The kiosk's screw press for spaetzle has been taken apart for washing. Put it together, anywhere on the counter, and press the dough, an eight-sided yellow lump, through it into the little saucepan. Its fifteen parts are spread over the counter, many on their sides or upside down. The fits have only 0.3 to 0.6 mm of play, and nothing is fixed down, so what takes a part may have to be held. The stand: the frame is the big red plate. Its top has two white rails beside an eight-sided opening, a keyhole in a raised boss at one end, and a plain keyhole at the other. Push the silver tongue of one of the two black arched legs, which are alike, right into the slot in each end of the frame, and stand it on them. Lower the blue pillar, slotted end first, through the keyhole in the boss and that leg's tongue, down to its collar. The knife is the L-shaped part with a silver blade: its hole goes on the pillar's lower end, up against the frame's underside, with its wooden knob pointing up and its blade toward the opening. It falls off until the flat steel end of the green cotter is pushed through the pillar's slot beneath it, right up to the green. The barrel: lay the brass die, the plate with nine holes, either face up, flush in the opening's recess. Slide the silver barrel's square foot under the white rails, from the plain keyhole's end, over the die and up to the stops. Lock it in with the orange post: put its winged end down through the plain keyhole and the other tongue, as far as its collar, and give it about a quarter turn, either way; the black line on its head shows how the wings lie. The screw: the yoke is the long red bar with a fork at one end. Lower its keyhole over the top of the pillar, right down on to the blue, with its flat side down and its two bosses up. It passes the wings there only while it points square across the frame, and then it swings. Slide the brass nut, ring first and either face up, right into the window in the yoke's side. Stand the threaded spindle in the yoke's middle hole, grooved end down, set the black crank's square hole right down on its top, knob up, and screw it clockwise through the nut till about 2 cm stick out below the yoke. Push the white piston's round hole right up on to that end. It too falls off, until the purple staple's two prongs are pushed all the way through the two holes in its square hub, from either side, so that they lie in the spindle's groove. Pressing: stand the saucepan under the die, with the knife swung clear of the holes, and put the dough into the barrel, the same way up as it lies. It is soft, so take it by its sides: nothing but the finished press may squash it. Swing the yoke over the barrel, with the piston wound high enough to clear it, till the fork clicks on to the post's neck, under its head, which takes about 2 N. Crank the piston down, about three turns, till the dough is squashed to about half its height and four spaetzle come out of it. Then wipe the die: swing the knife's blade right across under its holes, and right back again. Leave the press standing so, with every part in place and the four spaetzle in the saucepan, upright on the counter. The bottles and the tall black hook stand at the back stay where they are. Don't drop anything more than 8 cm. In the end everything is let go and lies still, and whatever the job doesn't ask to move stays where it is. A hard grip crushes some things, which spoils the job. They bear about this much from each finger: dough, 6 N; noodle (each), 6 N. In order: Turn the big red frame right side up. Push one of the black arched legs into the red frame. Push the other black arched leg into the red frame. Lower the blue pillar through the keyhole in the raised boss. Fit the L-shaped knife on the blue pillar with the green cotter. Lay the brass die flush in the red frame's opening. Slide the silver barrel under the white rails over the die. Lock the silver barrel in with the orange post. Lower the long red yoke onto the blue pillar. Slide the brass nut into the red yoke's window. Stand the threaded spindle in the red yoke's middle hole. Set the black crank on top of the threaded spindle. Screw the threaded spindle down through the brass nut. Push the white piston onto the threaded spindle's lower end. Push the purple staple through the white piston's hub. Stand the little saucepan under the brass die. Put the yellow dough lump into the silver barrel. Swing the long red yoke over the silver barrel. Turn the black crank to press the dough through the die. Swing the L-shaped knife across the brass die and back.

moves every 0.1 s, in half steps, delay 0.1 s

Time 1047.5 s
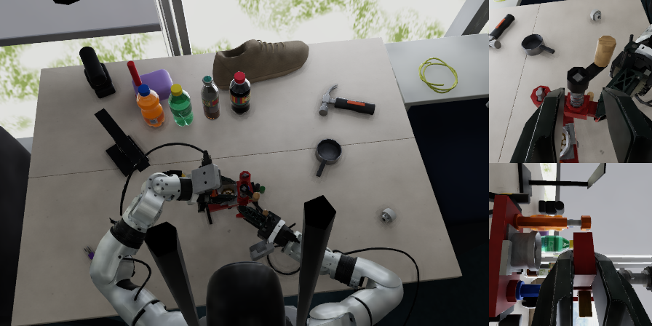C563 R493727335418497557501400497012e571718285 L494705337587546520518509402030e432696292

L540494471501478486500
L533500484503482490500
L518502497502490496500
L508504499
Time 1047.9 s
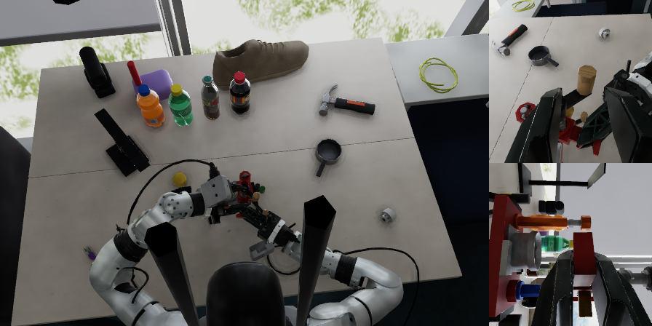C563 R493727335418497557501400497012e571718285 L500705333587540530529509405033e431699291

hold
hold
hold
hold
hold
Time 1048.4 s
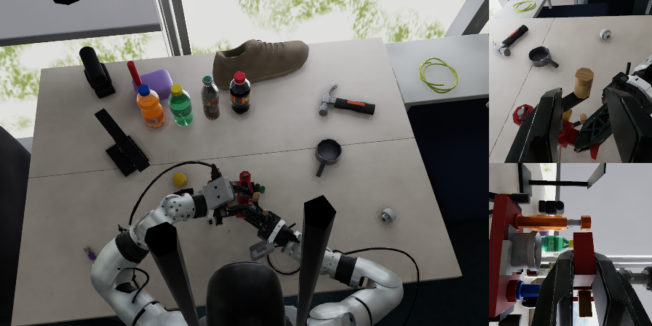C563 R493727335418497557501400497012e571718285 L500705333587540530529509405033e431700291

hold
L508506503
L516510503502500500500
L516510503
L512510505
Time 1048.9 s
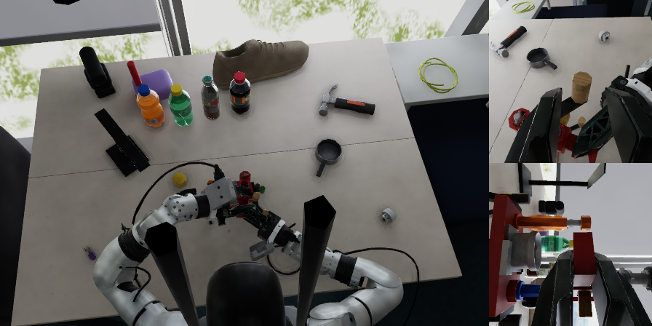C563 R493727335418497557501400497012e571718285 L502706333587539530529509405033e432700292

L512508507
L514508507
L510506507
L508504507
